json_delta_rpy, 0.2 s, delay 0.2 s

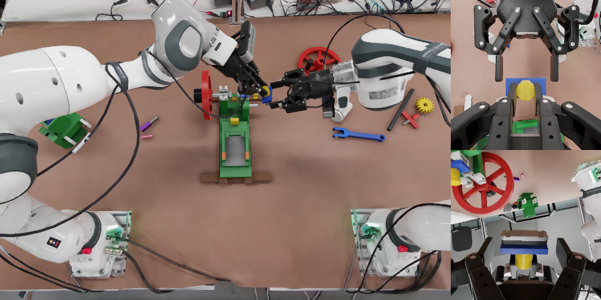R 374 -93 323, 2 91 -41, -98 10 19, 75. L 384 -64 344, -22 -70 -68, -97 11 20, 22. Camera -47 30 1042, 33 2 -94, -1 -100 -3

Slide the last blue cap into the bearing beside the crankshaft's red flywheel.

{"right": {"position": {"x": -0.6, "y": -27.2, "z": -4.5}, "rotation": {"roll": -2.0, "pitch": -0.2, "yaw": 0.0}, "grip": 0.84}, "left": {"position": {"x": -6.8, "y": 19.3, "z": -15.4}, "rotation": {"roll": 3.1, "pitch": -1.1, "yaw": 0.7}, "grip": 0.00}}
